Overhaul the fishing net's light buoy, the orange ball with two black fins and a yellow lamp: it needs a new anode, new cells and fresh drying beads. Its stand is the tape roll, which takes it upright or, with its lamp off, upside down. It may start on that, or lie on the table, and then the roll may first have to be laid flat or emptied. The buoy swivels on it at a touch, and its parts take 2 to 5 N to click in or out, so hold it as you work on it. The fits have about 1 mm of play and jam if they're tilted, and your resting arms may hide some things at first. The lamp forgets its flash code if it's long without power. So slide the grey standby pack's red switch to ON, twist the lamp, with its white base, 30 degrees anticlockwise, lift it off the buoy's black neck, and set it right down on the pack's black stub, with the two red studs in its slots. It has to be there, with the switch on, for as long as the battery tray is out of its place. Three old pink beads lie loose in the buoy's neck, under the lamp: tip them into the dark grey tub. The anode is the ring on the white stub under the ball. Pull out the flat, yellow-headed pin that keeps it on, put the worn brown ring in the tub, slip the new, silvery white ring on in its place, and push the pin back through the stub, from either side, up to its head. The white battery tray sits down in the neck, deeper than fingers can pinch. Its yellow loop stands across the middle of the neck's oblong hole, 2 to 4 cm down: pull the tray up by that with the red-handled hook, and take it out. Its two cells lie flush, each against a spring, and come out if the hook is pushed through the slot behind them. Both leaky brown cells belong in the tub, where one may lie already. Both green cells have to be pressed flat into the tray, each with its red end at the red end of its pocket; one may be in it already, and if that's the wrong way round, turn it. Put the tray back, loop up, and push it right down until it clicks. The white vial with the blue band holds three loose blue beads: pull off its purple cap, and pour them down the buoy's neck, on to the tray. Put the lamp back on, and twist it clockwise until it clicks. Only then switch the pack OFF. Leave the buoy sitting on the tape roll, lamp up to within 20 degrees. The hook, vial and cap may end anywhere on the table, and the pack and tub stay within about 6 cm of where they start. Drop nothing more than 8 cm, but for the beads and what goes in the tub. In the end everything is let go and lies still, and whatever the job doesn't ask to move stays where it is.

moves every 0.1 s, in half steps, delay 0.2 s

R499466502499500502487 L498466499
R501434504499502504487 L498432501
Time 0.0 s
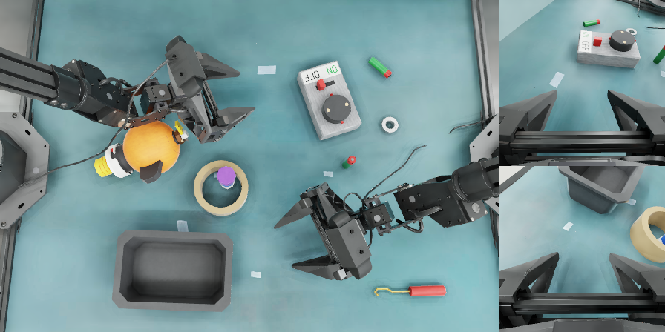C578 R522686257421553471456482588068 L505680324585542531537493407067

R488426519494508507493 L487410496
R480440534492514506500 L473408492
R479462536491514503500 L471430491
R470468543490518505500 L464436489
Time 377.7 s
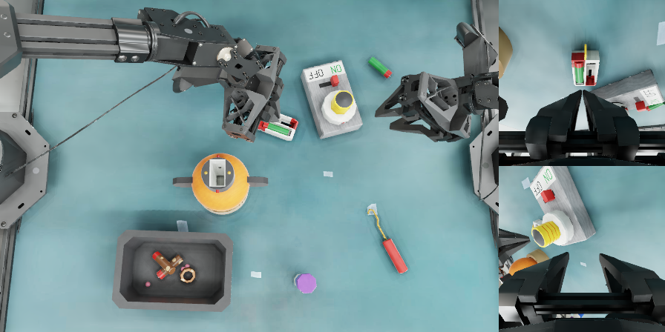C578 R565676314440580510578560484040 L518680312540591485537500593000

R500504548523466478500
R501504546521466477500
R501504546521466479500
R501504546519466478500
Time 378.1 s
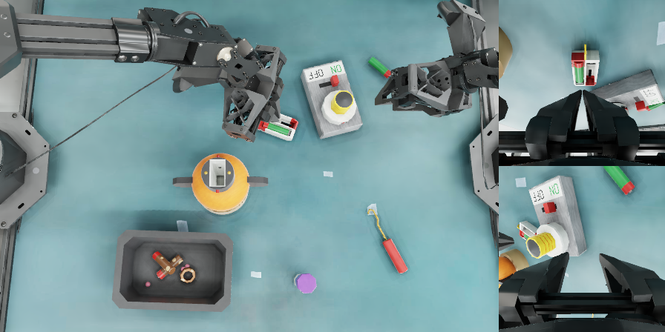C578 R566677322451587510587548512040 L518680312540591485537500593000

R500504544517468478500
R500504542517468478500
R500502542517466478500
R502502542515466477500
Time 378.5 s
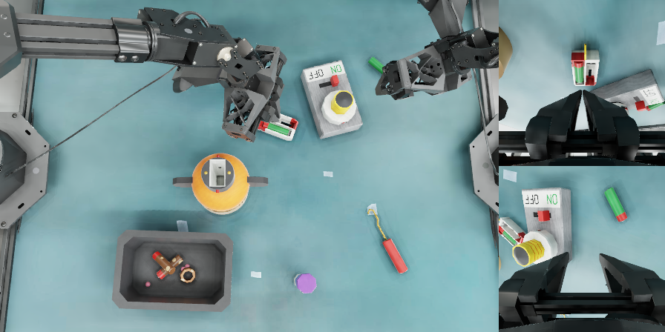C578 R567678328462592509588533534040 L518679312540591485537500593000

R502502542514466479500
R501502540514466479500
R501504540513468479500
R501506540513468479500
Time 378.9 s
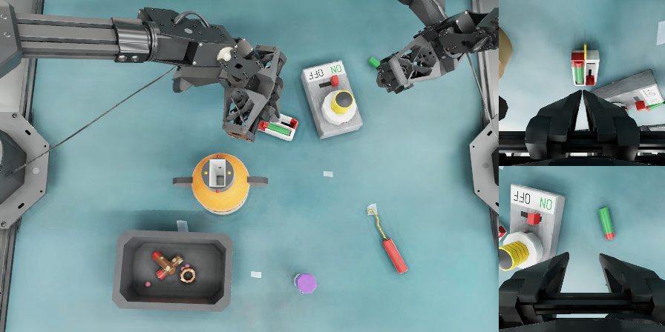C578 R568679333471595509583520553040 L518679312540591485537500593000

R501506540511470478500
R499508537510472480500
R499512531510474482500
R497508524507482490500
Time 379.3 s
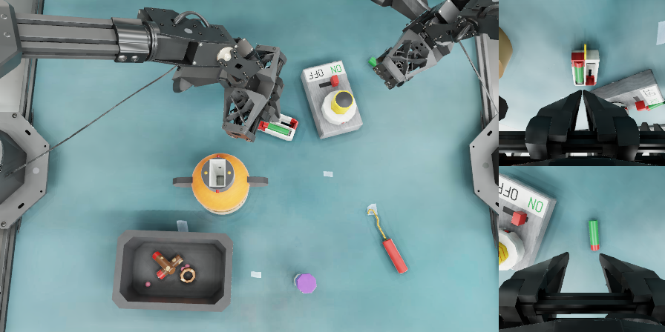C578 R569681339484598511571504571040 L518679312540590485537500593000

R495510515503492497500
R495510511
R495514511502498501500
R495514509
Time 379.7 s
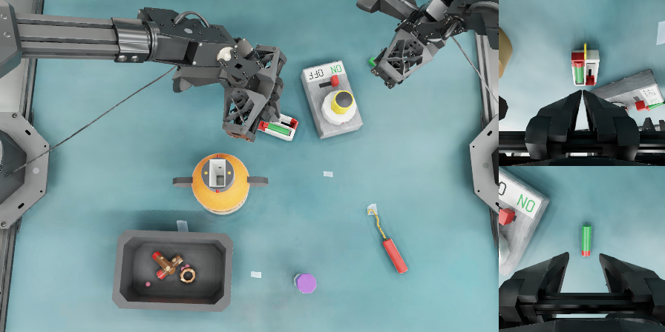C578 R570683341487598511566500575040 L518679312540590485537500593000

R495514509
R498516508
R501514504
R501508504
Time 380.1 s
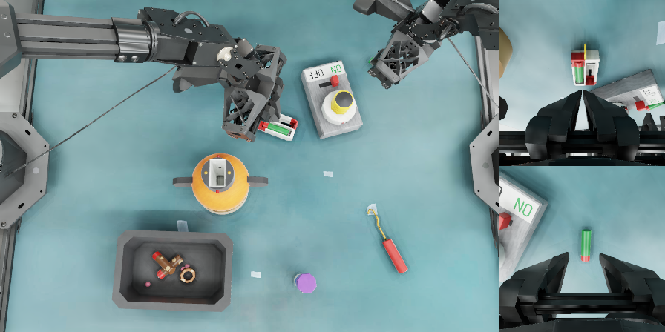C578 R569686342486598512566500575040 L518679312540590485537500593000

R501504502
R503502503
R503502503
R503502503
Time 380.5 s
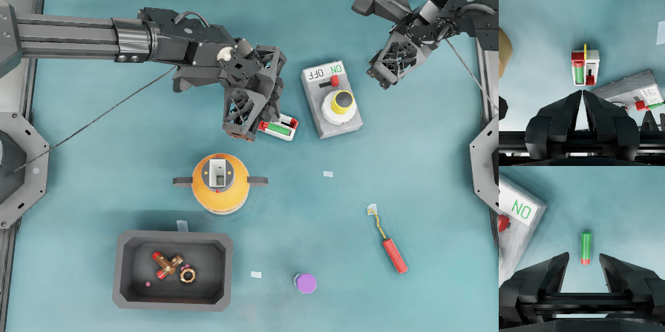C578 R569687342486598512566500575040 L518679312540590485537500593000

R501502502
R501502502
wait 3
R504508501
R508514500501502498500
R509520498
R507520498500504500500
R504514499
R502514499
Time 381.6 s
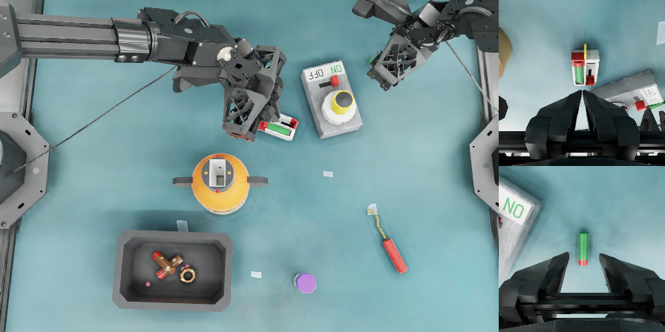C578 R570690342487598512566499575040 L518679312540590485537500593000

R502516501
R502514499
R502514499
R501516498
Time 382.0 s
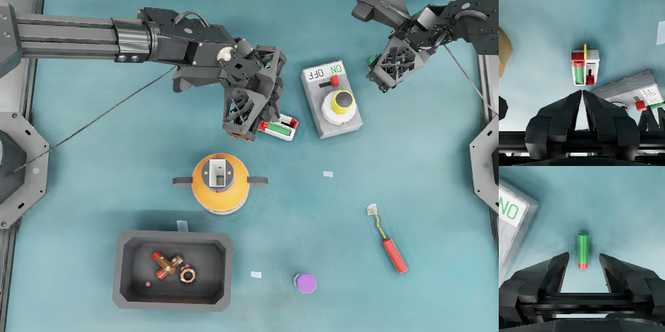C578 R570692342487598512566499575040 L518679312540590485537500593000

R501512498
R502508501
hold
hold
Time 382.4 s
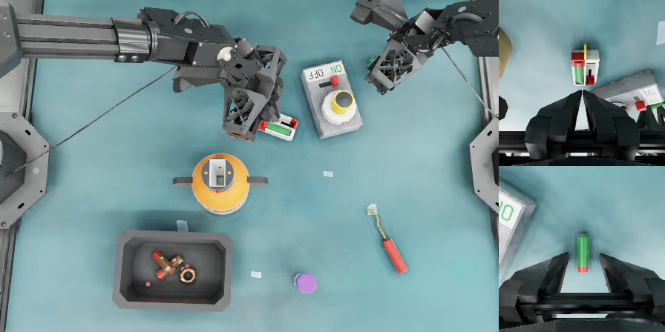C578 R570694342487598512567500575040 L518679312540590485537500593000

hold
hold
R502502499500502500460
R501500498500502500460
R502500499501500498475
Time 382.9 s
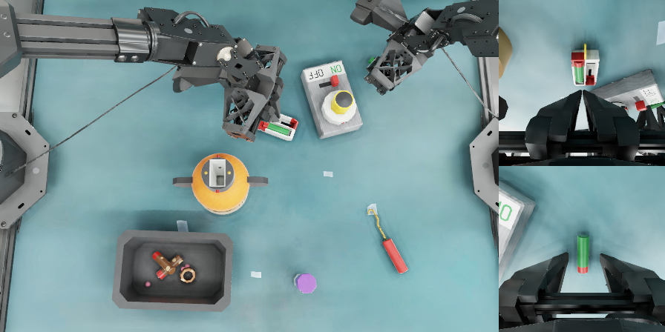C578 R570694342487598513567500574025 L518679312540590485537500593000

R501500498500500500489
R501500498500500500489
R501500498500500500489
hold
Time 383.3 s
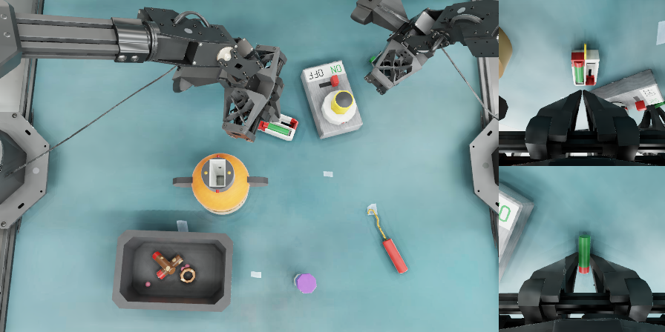C578 R570694342487598513567499574012 L518679312540590485537500593000

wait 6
R474460496497494495490 L466478494
R447422495494488492490 L434452489
R432402499495484494490 L417456484
R432404499499486498490 L417476486
R439412501499488498490 L418494488
R454432501500490500490 L442504493
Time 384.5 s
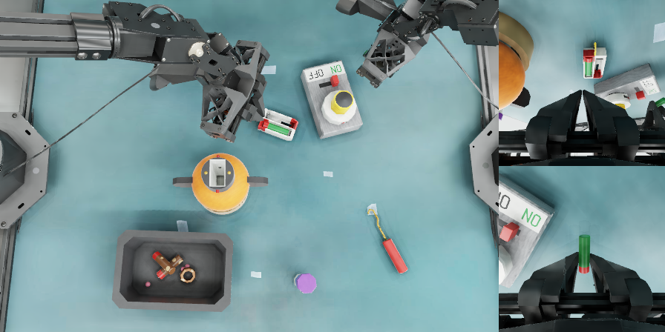C578 R562681342494600507562498578012 L506670309541590485537498593000

R451434498500490500490 L440508493
R443430496498488499490 L426512489
R435426493499486498490 L419510486
R430436483497486497490 L414514487
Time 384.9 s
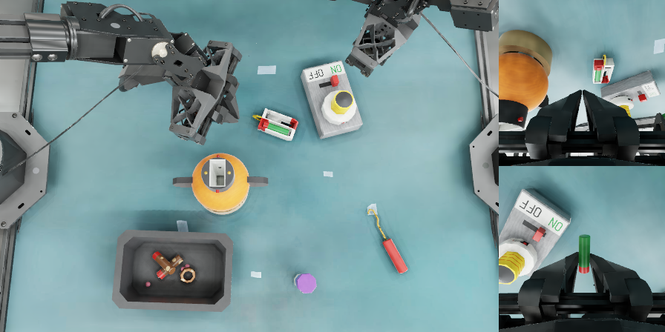C578 R555671342496600506559498581012 L496668307542590485538498593000

R426444476497486497490 L411520484
R428450475497486497490 L414522487498498506500
R426460470497488497490 L417528486498498506500
R422470462497488497490 L417534486498498506500
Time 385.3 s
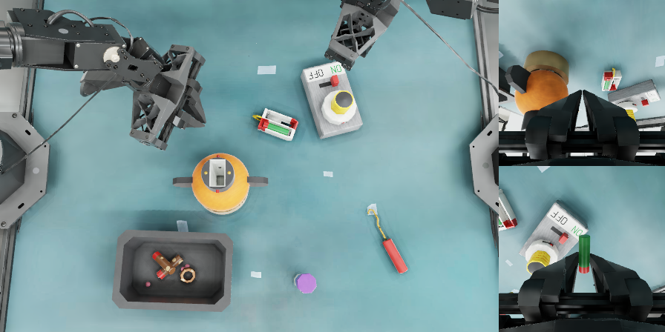C578 R544664338500600503552498585012 L482668305542589486537497593000

R419476457497488497490 L417538484496498507500
R421482450497486497490 L419550484496498507500
R424490446497488497490 L421560485496498507500
R432494449497488497490 L427564487496498507500
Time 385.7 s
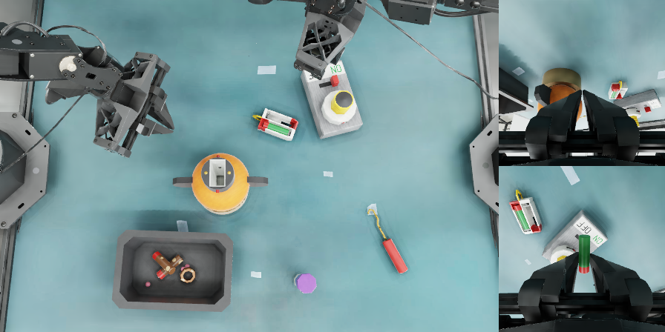C578 R533663333504600500547498588012 L471671303543589486538497593000

R446508444497488497490 L449550489496498507500
R459520440497486497490 L471532493496496507500
R471518450496488499490 L483524495496496507500
R484522456498490501490 L485524495495498509500
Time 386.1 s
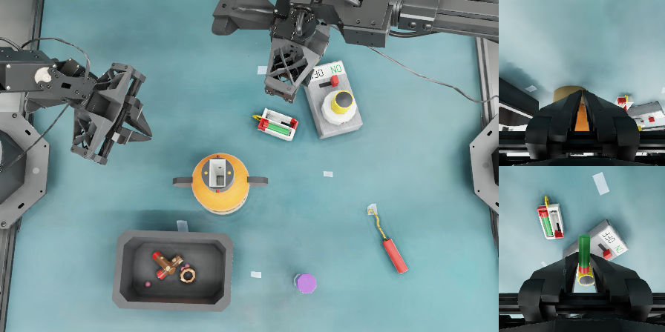C578 R525668323510600498540498592012 L464676302543589486537496593000

R494524463498492501490 L485524495495500509500
R501528467498494499490 L485524494495500509500
R503526468498494499490 L485524495495498509500
R502518471 L485524495495498509500
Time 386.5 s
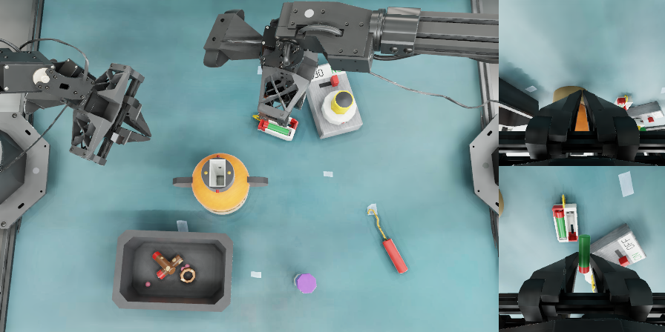C578 R524674317511599497537499593012 L464676302544589487537496593000

R500514479 L487522494495498509500
R498510487499496502490 L485524495495498509500
R497510491 L487524496495498509500
R497508491 L487524494495500509500
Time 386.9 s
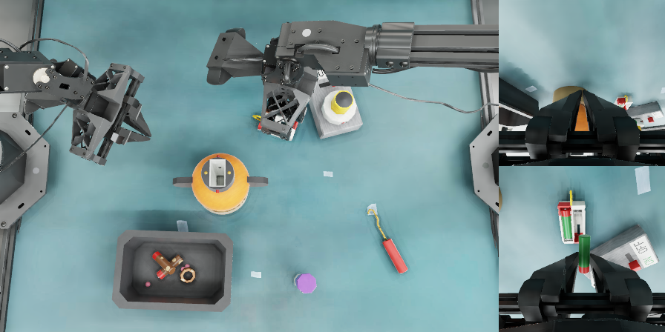C578 R525678315512599496536499593012 L464676302543589487537496593000

R495506490 L485522494495500509500
R497508491 L487522496495498509500
R495504490 L487524496495498509500
R497498491 L487524494495500509500
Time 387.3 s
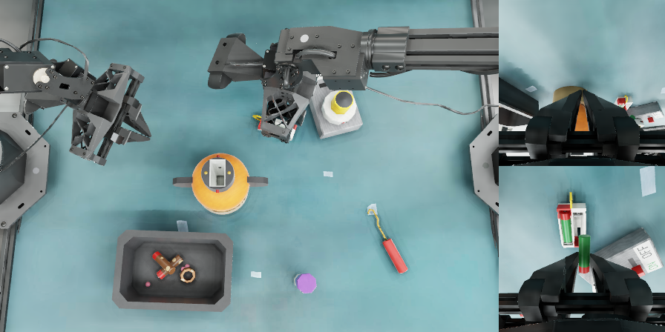C578 R525681315512599496535499594012 L464676302543589486537496593000

R497492491 L487524496495498509500
R495490490 L487522496495498509500
R494488492 L487524496495498509500
R494490492 L487524494495498509500
